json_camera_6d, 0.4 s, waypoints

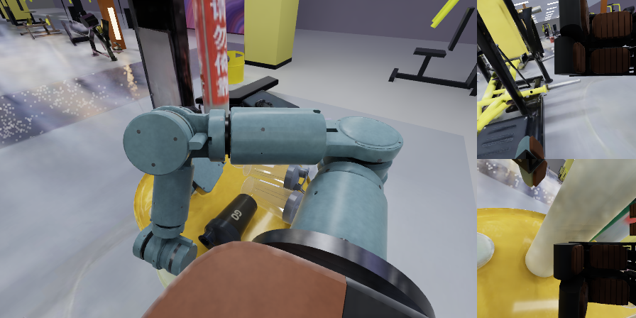R -162 -2 672, -64 20 74, -66 36 -66, 128, tips -77 -48 122, -117 -192 103, -92 -204 99, -14 -82 62, 5 -92 52. L -492 695 263, -88 30 37, 17 -52 83, 147, tips -81 47 121, -118 210 87, -92 222 82, -12 82 61, 8 92 53. Base. Head -61 38. Camera 532, 0 -80 -61
{"right": {"position": [-0.162, -0.002, 0.672], "rotation": [0.396, 0.913, 0.099, -0.659, 0.357, -0.662], "gripper": 0.128, "thumb": [-0.077, -0.048, 0.122], "index": [-0.117, -0.192, 0.103], "middle": [-0.092, -0.204, 0.099], "ring": [-0.014, -0.082, 0.062], "little": [0.005, -0.092, 0.052]}, "left": {"position": [-0.492, 0.695, 0.263], "rotation": [-0.445, -0.797, -0.410, 0.171, -0.525, 0.834], "gripper": 0.147, "thumb": [-0.081, 0.047, 0.121], "index": [-0.118, 0.210, 0.087], "middle": [-0.092, 0.222, 0.082], "ring": [-0.012, 0.082, 0.061], "little": [0.008, 0.092, 0.053]}, "base": [0.000, 0.000, 0.000], "head": [-1.073, 0.655]}

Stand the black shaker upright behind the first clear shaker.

{"right": {"position": [-0.148, 0.004, 0.661], "rotation": [0.359, 0.929, 0.085, -0.673, 0.321, -0.667], "gripper": 0.131, "thumb": [-0.077, -0.048, 0.122], "index": [-0.117, -0.192, 0.103], "middle": [-0.092, -0.204, 0.099], "ring": [-0.014, -0.081, 0.062], "little": [0.005, -0.092, 0.052]}, "left": {"position": [-0.492, 0.695, 0.263], "rotation": [-0.444, -0.797, -0.410, 0.171, -0.525, 0.834], "gripper": 0.147, "thumb": [-0.081, 0.047, 0.121], "index": [-0.118, 0.210, 0.087], "middle": [-0.092, 0.222, 0.082], "ring": [-0.012, 0.083, 0.061], "little": [0.008, 0.092, 0.053]}, "base": [0.000, 0.000, 0.000], "head": [-1.072, 0.655]}
